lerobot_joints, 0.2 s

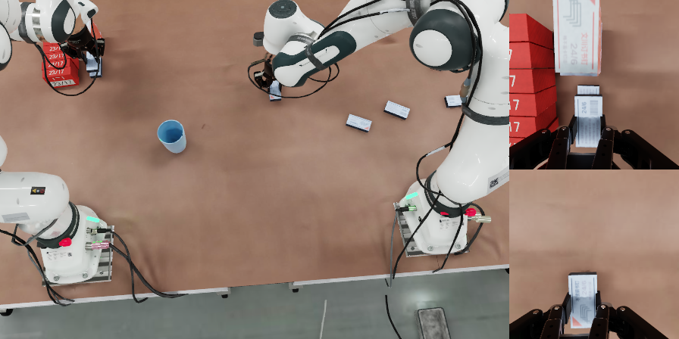R joints 26 31 19 -117 -12 146 49, 412 -100 41, -2 3 -100, 6 -100 -3, 35. L joints -6 23 1 -124 5 146 -11, 558 496 59, -1 4 -100, 6 -100 -4, 34. Camera -277 4 1184, 34 -2 -94, -8 -100 -1
{"right_j1.pos": 25.8, "right_j2.pos": 31.0, "right_j3.pos": 18.6, "right_j4.pos": -116.7, "right_j5.pos": -11.9, "right_j6.pos": 146.2, "right_j7.pos": 49.1, "right_grip.pos": 39, "left_j1.pos": -5.5, "left_j2.pos": 23.0, "left_j3.pos": 0.8, "left_j4.pos": -124.2, "left_j5.pos": 4.6, "left_j6.pos": 145.7, "left_j7.pos": -11.2, "left_grip.pos": 39}

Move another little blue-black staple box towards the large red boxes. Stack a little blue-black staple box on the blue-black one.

{"right_j1.pos": 29.3, "right_j2.pos": 33.6, "right_j3.pos": 15.9, "right_j4.pos": -113.1, "right_j5.pos": -14.5, "right_j6.pos": 144.7, "right_j7.pos": 53.0, "right_grip.pos": 0, "left_j1.pos": -3.1, "left_j2.pos": 23.9, "left_j3.pos": -0.5, "left_j4.pos": -124.1, "left_j5.pos": 2.1, "left_j6.pos": 147.6, "left_j7.pos": -7.5, "left_grip.pos": 0}
